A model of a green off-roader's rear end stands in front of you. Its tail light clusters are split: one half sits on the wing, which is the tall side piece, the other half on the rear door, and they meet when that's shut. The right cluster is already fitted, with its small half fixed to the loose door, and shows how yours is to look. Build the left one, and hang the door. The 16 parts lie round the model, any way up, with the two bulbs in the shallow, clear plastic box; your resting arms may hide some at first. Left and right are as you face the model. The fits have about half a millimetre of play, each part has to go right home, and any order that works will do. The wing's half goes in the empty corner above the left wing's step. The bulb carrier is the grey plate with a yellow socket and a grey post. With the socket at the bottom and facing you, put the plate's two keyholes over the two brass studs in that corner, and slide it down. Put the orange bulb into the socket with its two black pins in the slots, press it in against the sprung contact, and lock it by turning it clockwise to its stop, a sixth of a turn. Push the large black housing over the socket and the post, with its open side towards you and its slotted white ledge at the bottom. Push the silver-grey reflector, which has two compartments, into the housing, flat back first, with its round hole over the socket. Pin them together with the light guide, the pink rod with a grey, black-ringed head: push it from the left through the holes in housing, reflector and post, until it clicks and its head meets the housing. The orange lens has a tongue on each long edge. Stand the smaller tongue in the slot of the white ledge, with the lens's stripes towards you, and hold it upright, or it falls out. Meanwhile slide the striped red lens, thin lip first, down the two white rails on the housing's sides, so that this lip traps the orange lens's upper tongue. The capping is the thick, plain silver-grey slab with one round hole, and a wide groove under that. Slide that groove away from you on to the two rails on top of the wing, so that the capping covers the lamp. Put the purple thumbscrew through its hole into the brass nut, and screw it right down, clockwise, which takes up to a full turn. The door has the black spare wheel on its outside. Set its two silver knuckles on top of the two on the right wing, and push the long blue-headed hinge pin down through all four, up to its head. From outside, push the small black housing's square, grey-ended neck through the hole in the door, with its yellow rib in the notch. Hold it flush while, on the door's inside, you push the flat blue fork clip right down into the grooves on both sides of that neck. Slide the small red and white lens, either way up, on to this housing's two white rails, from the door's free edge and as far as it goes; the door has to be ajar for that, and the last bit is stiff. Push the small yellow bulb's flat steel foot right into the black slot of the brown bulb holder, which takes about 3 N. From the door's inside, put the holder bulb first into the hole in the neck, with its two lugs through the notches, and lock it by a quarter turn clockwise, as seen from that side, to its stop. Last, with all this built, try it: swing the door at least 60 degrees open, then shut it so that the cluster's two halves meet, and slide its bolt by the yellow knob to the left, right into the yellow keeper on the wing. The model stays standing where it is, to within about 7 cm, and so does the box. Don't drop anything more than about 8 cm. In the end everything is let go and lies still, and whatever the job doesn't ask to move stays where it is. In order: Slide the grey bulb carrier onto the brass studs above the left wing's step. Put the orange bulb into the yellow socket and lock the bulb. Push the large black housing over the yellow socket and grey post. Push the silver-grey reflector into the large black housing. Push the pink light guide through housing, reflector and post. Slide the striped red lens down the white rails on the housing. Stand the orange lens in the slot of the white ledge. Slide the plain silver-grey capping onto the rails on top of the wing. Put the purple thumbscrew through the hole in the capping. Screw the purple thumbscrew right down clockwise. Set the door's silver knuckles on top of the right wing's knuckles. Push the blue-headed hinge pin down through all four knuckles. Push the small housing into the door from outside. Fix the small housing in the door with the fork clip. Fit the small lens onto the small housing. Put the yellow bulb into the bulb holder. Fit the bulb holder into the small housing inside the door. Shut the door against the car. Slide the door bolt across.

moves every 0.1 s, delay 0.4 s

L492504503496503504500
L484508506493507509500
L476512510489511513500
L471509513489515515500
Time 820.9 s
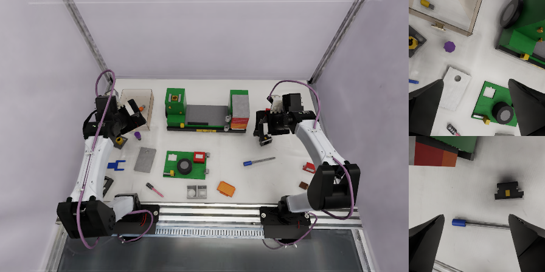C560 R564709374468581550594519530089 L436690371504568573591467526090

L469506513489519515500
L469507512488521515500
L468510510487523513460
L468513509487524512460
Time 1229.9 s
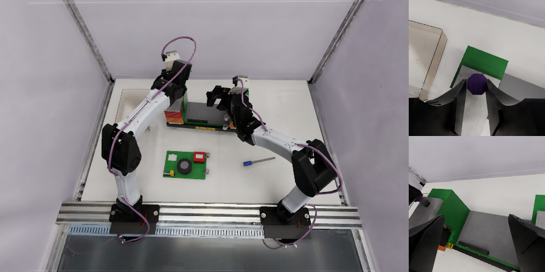C560 R514679407470507595592530526089 L473686417481550584597500523026

L500495499502501498490
L500494499
L500494499
L500493499
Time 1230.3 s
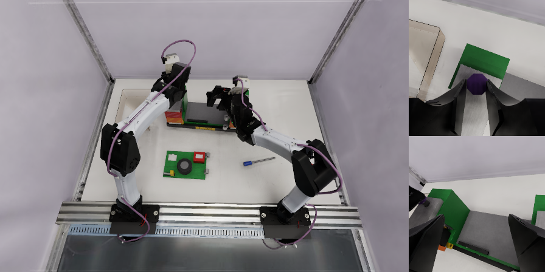C560 R514679407470507595592530526089 L473687417482550585598498522026

L500493499
L500493499
L500493499
L500495499
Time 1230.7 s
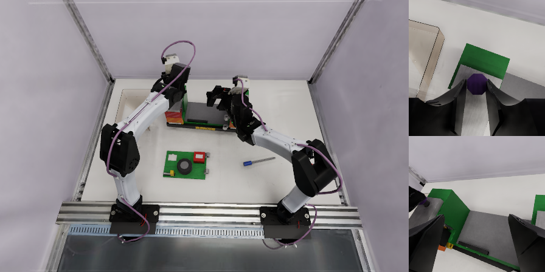C560 R514679407470507595592530526089 L473688417483550585598498521026

L500497500
hold
hold
L500502501
L500502501
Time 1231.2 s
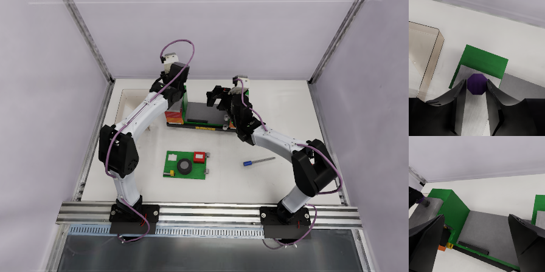C560 R514679407470507595592530526089 L473686417484549586598497520026

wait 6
L500505501
L500508501
L500511501
L499514501499500499490
L499513501
L500512501
L500513501
L500513501
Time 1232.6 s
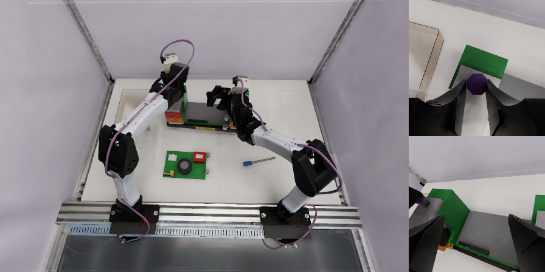C560 R514679407470507595592530526089 L473687417484549586598497520026

L500511501
L500509500
L500507500
L500506500
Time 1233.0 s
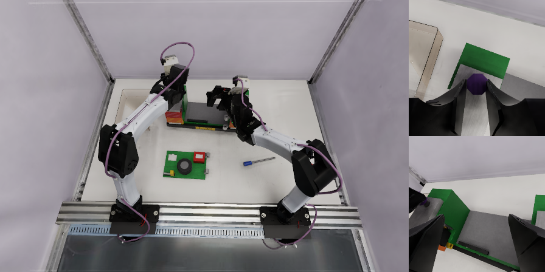C560 R514679407470507595592530526089 L473689417484549586598496520026

L500506500
L500506500
L500505500
L500505500
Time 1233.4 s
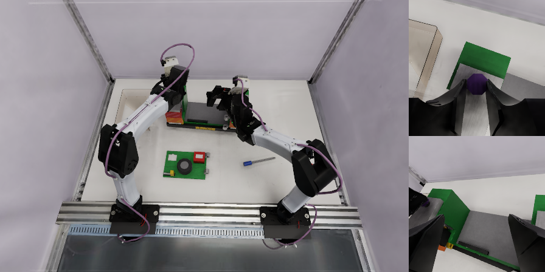C560 R514679407470507595592530526089 L473690417484549586598496520026

L500505500
L500505500
L500505500
L500505500
L500505500
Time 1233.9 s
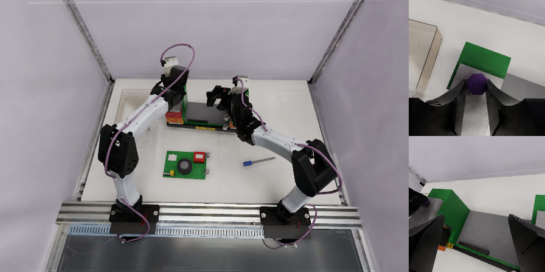C560 R514679407470507595592530526089 L473690417484548586598496520026

L500504500
L500504500
L500504500
L500504500
L500504500
L500504500
L501502500500508501490
L502501500500516501490
L503501500500523502490
L504501501499528503490
L505501501500530504490
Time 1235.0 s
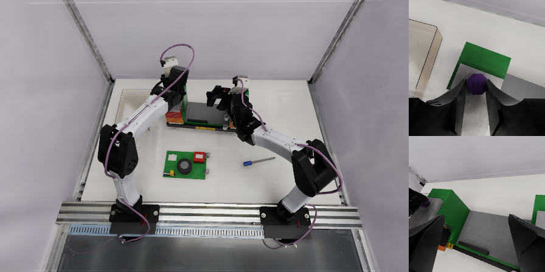C560 R514679407470507595592530526089 L473690417484548586598495521026

L505501501500532505490
L506501500500532505490
L506501500501532506490
L507503500500532506490
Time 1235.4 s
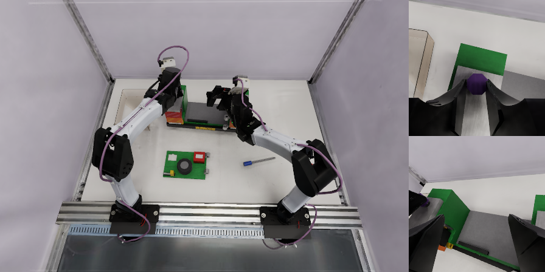C560 R514679407470507595592530526089 L472690416503548588600492501026

L508505501500533506490
L507505501500532506490
L507505500501532506490
L507505500500532505490
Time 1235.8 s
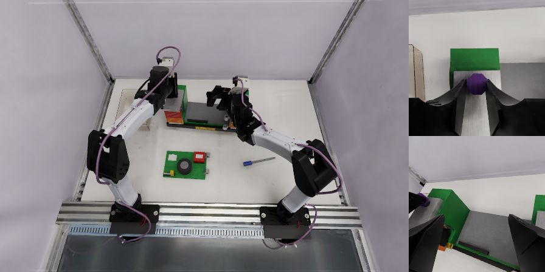C560 R514679407470507595592530526089 L472690416523548585597491478026

L506505500500533505490
L506505499501532505490
L506505499502532505490
L506505498503532505490
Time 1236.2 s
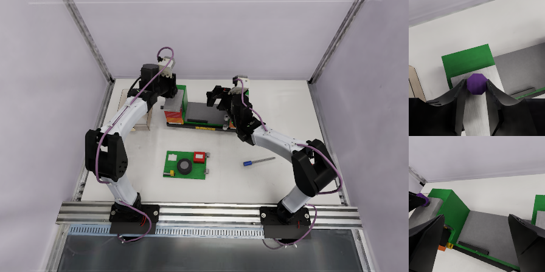C560 R514679407470507595592530526089 L471690416544548576588492453026

L506505498503532505490
L506505498503532505490
L505505497503532504490
L505505497503532503490
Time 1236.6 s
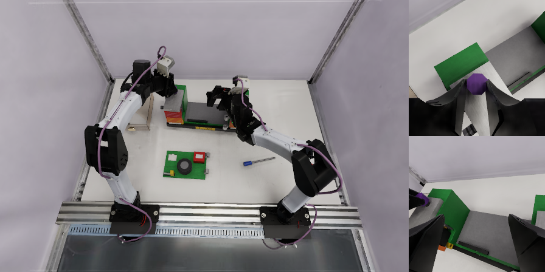C560 R514679407470507595592530526089 L471690415564547561572491431026

L504506496504532503490
L504505496504524502490
L504505497505517503490
L503505497505510503490
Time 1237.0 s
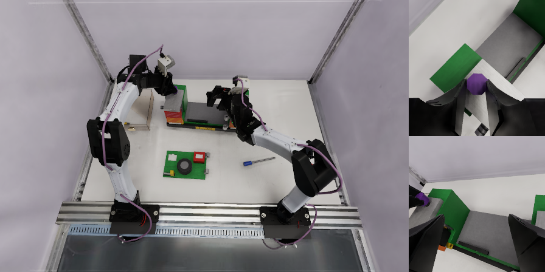C560 R514679407470507595592530526089 L470690415579548538548490413026

L503505498504506503490
L503505499503505503490
L503505499502504503490
L502505499502503502490
